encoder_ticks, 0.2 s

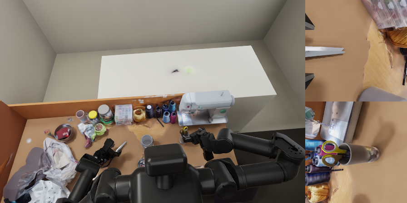R joints 34 -93 -16 -151 71 -26 48, 315 -208 250, 57 20 -80, -36 93 -2, 106. L joints 31 47 3 -115 17 27 -31, 321 293 44, 47 -48 -74, -71 -70 0, 67. Camera -94 38 1325, 53 -2 -85, -8 -100 -2
2431,986,1862,335,2856,1757,2594,106,2401,2586,2084,739,2239,2358,1695,67

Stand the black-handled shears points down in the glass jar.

2431,986,1862,335,2856,1757,2594,107,2485,2599,2165,742,2252,2306,1666,86
